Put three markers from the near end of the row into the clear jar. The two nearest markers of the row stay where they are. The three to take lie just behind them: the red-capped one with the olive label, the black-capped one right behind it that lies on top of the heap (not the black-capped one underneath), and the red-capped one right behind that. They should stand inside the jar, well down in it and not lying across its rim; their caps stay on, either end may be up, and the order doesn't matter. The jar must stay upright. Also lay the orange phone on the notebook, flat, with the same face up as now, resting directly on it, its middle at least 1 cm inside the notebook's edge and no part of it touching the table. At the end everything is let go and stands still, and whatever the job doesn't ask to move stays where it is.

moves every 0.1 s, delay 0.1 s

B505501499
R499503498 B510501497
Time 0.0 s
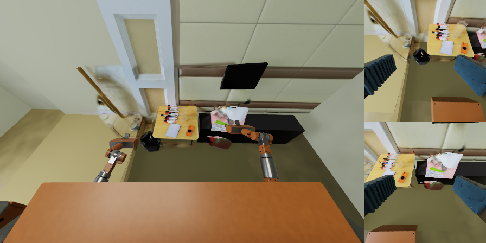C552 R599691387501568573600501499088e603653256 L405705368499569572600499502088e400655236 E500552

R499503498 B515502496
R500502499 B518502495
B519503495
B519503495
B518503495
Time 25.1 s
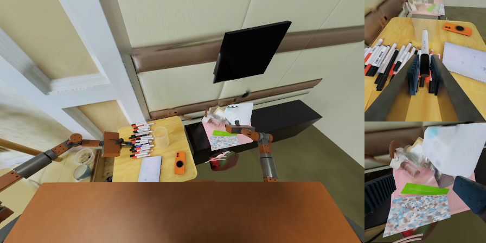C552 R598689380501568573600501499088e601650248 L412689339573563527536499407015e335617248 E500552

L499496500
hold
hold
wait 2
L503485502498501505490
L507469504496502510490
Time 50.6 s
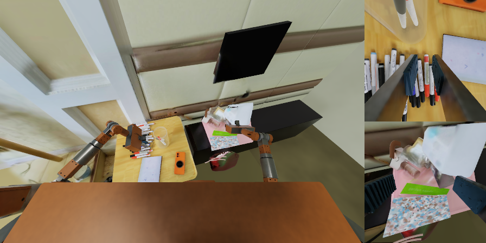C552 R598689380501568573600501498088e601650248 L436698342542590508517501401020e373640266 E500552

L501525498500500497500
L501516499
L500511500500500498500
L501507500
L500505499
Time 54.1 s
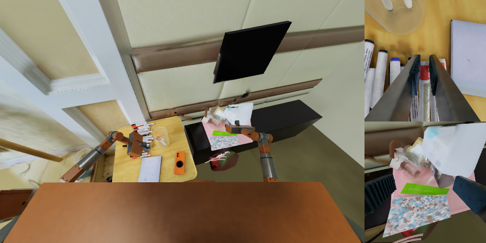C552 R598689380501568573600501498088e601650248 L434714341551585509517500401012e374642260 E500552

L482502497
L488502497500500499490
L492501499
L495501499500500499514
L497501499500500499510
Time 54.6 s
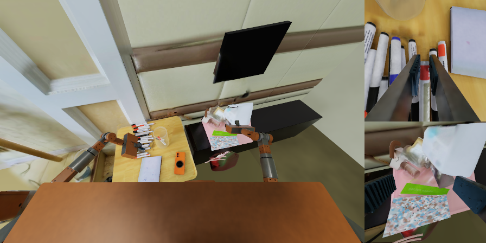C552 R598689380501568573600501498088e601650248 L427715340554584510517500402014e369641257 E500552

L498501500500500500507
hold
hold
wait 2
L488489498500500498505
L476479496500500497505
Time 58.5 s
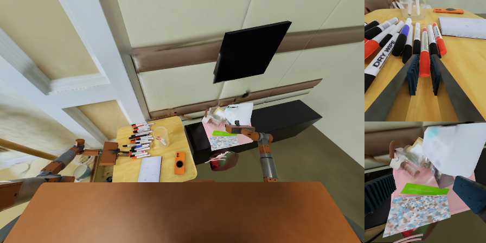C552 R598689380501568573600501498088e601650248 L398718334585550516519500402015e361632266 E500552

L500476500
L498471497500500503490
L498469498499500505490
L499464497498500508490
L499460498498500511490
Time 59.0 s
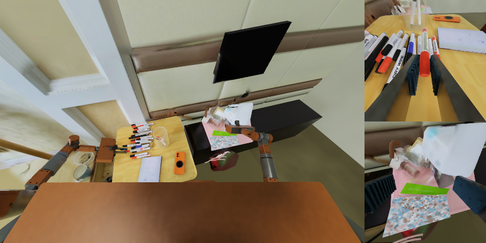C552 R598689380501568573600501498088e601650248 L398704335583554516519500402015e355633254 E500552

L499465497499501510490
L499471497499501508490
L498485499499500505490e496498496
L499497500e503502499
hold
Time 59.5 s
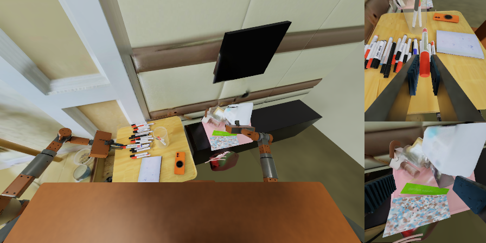C552 R598689380501568573600501498088e601650248 L397690334574565515519501402015e347630246 E500552

hold
hold
L505484501498499505490
L511468502497498510490
L516457503498498514490
L519452503497497517490
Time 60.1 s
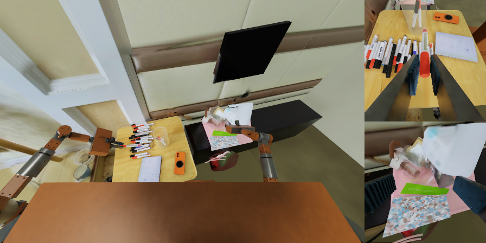C552 R598689380501568573600501499088e601650248 L402679335565575514523499403015e346627250 E500552

L522451506497497517490
L524453509497497517490
L529458512497498517490
L534460515497499517490
L539465518497499516490
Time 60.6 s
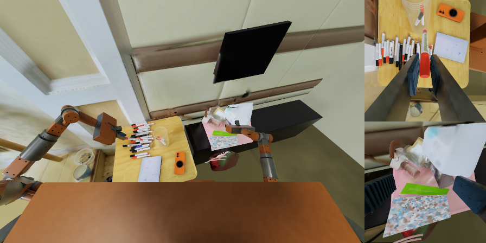C552 R598689380501568573600501498088e601650248 L413659337538592509528498404015e348620269 E500552

L542469520497499516490
L548476523496499516490
L552479525496499517490
L552483524496500516490
L550485523496500514490
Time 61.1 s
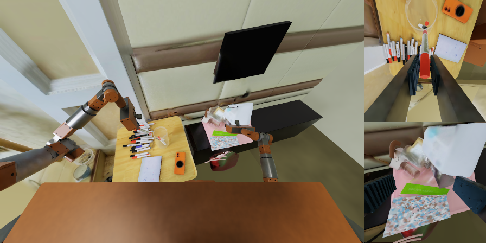C552 R598689380501568573600501498088e601650248 L439646349505600501531499405015e379610304 E500552

L537489517497500511490
L526491511498500507490
L515495507499499504490
L510497505499500503490
L506499503e516501501
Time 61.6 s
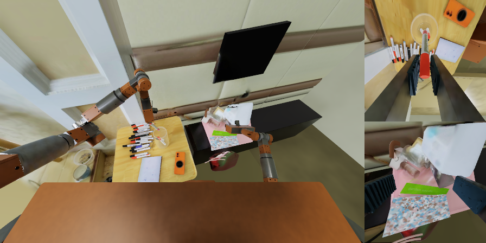C552 R598689380501568573600501498088e601650248 L451642354492600497532499405015e399601315 E500552

L505499502e513504499
L504500500
hold
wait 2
L505516502500500502490
L511531503499500503490
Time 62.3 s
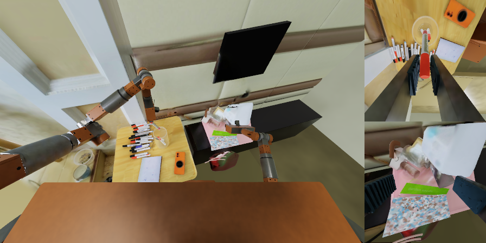C552 R598689380501568573600501498088e601650248 L452643356490599497532500405015e404602315 E500552

L515544503498500504490
L518551505498500505490
L516553503498500504490e531519488
L512551502498500503490e529521485
L507549498
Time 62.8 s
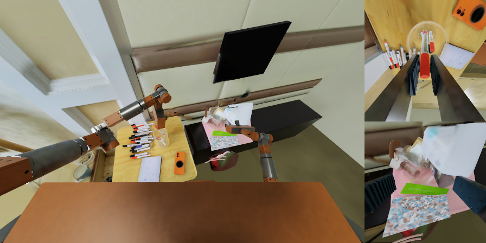C552 R598689380501568573600501498088e601650248 L460667359483598495532500405015e414608312 E500552

L503544498
L501533498
L500524498e510513489
L500515499e510512490
L502510498
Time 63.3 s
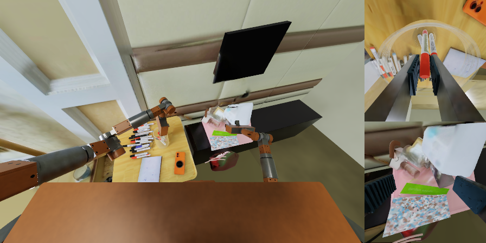C552 R598689380501568573600501498088e601650248 L461685358482598493532499405015e421614307 E500552

L500506500500500500514
L500504500500500500505
L500503499
hold
hold
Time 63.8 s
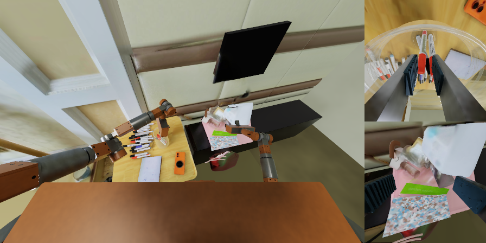C552 R598689380501568573600501498088e601650248 L461687358482598493532499405020e422616306 E500552

hold
hold
hold
hold
L500483501
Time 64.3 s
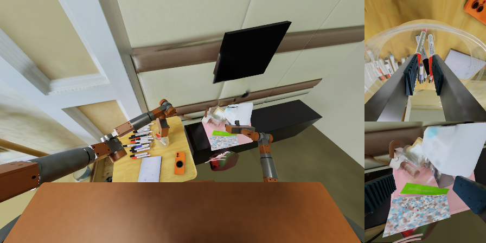C552 R598689380501568573600501498088e601650248 L461687358482598493532499405020e421615306 E500552

L500466500
L503455500501498499500
L505451497501497499500
L514468487503488498540
L523487477504479497540
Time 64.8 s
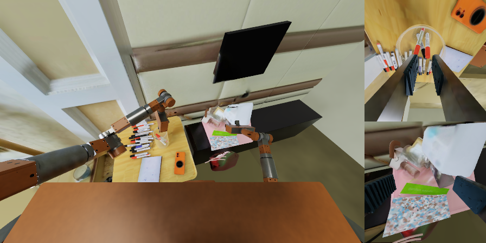C552 R598689380501568573600501498088e601650248 L463669356484598494538500407025e422614307 E500552

L528502470504476496540e520527475
L528507470504475496540e522528471
L529511467503475496534
L528511468504475497522
L528517468504476497510
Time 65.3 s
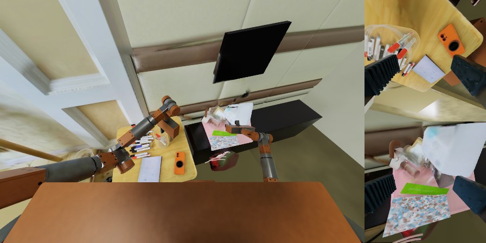C552 R598689380501568573600501498088e601650248 L477670340493600497579504438088e431626292 E500552

L529522468504476496500
L527532469504476496500
L526540470503477497500
L521548474502482498500
L517553479502486498500
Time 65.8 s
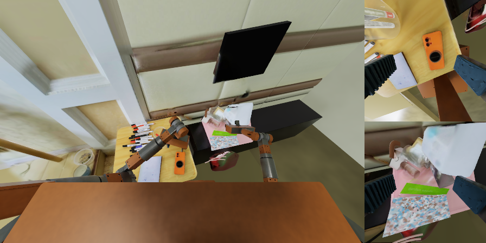C552 R598689380501568573600501498088e601650248 L492687326499600503597501477088e438638274 E500552

L511552483501488498500
L509549484501490499500
L507536489501493500500
L505525491500495500500
L503515495500497500500
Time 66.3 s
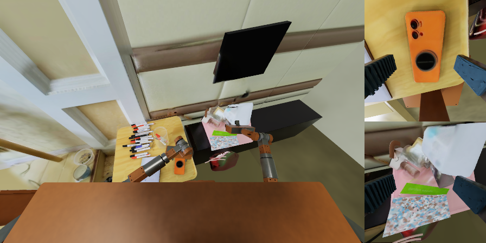C552 R598689380501568573600501498088e601650248 L496708320500600505600500493088e439643263 E500552

L502510497500498500500
L501506499
L500504499
L500502499
hold
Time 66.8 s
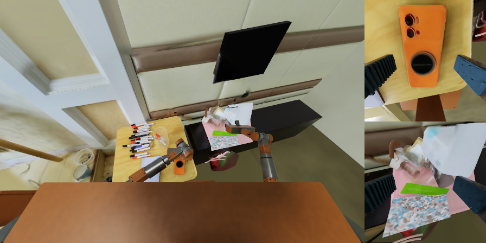C552 R598689380501568573600501498088e601650248 L497712319501600505600500495088e440643262 E500552

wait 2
L498508500
L496517500
L497517500
L498513499
L499509500
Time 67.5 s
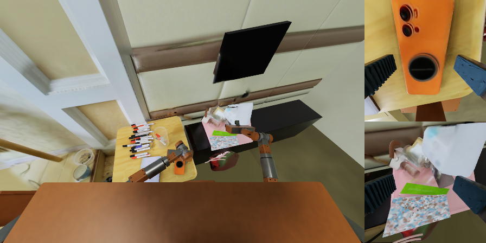C552 R598689380501568573600501498088e601650248 L497717319501600505600499495088e439643261 E500552

L499507500
L499504500
L500503500
L500502500500500500460
L500500500500500500460
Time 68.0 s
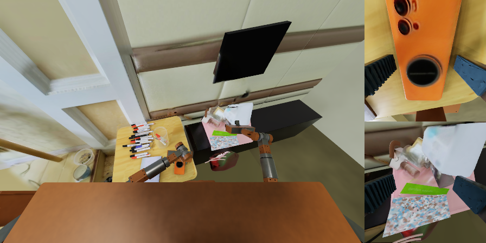C552 R598689380501568573600501498088e601650248 L496720319501600505600499495078e439643261 E500552

L500500500500500500460
L500500500500500500460
L500500500500500500460
L500500500500500500460
L500484500
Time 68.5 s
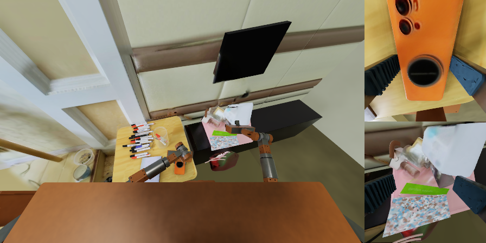C552 R598689380501568573600501498088e601650248 L496720319501600505600500495074e439643261 E500552

L500469500
L501465501
L501464501
L501479501
L501495501
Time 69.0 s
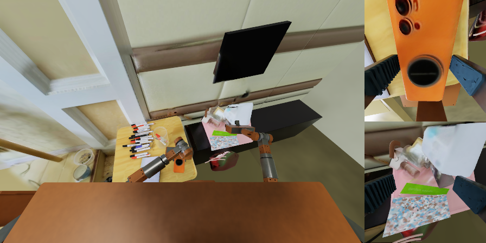C552 R598689380501568573600501498088e601650248 L495706318500600505600500496074e439643261 E500552

hold
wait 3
L483499496
L465497492
L449500488
L441502485
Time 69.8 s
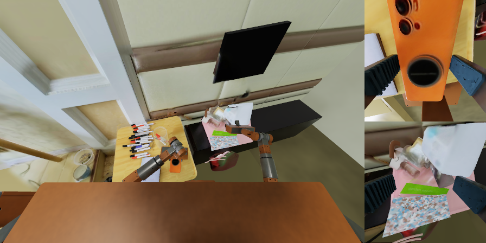C552 R598689380501568573600501498088e601650248 L486704317501600506600499495074e432646258 E500552

L437506484
L438509484
L442513485
L446514486e461505472
L461511490e473503478
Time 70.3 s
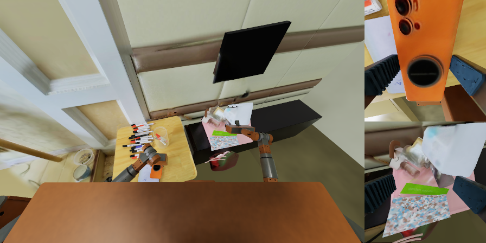C552 R598689380501568573600501498088e601650248 L455708309501600505600499495074e409652246 E500552

L474509493
L485506496
L490503497
L494502498
L497501499
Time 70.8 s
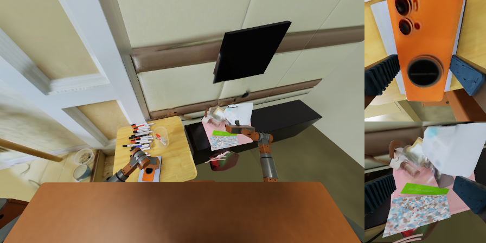C552 R598689380501568573600501498088e601650248 L444711306500600505600500495074e400653240 E500552

L498501500
hold
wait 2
L500507500
L500515500
L499514499
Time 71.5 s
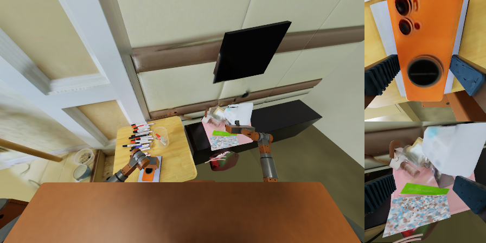C552 R598689380501568573600501498088e601650248 L444714306501600505600499495074e399653239 E500552

L500509499
L500506500
L500504500
L500502500500500500514
L500500500500500500514
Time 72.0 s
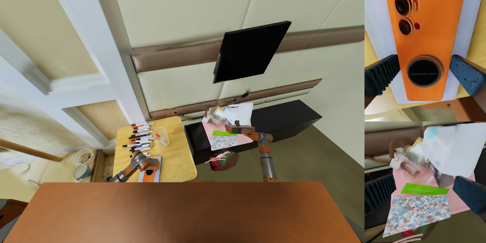C552 R598689380501568573600501498088e601650248 L444717306501600505600499495074e399653238 E500552

L500500500500500500513
hold
hold
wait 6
L500484500
L499468500
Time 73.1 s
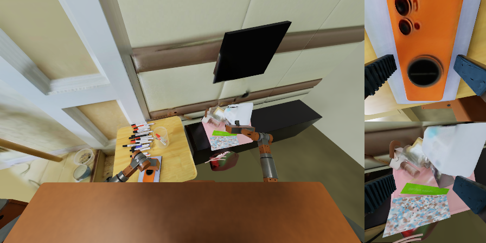C552 R598689380501568573600501498088e601650248 L444715305500600505600500496087e399653239 E500552

L497459505503500499500
L493455509505500499500
L487454514507500499500
L483454518509500499500
L483462516509500500500
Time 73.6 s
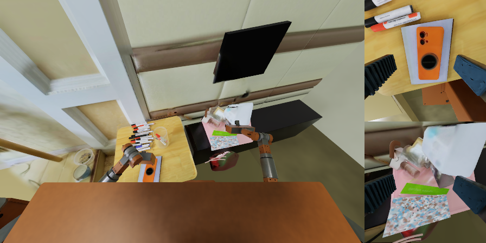C552 R598689380501568573600501498088e601650248 L439691311502599514600499495087e397652242 E500552

L487470513507500500500
L493485506503500500500
L498496502
hold
hold
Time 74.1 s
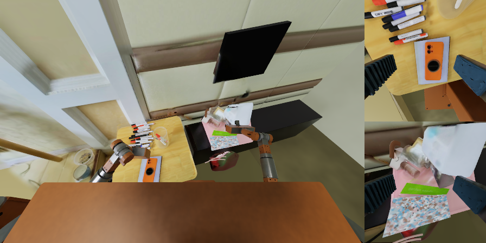C552 R598689380501568573600501498088e601650248 L435683314502598521600499495087e395652245 E500552

hold
hold
hold
hold
hold
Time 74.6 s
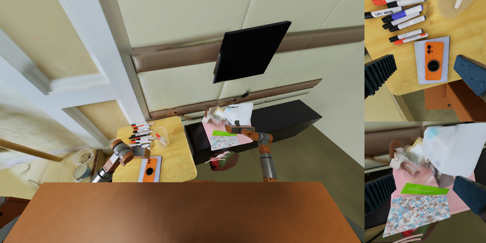C552 R598689380501568573600501498088e601650248 L435683314502598521600499495087e395652245 E500552

hold
hold
hold
hold
hold
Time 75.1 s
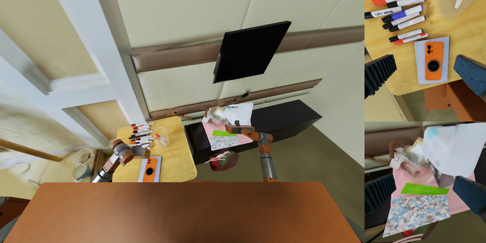C552 R598689380501568573600501498088e601650248 L435683314502598521600499495087e395652245 E500552

done
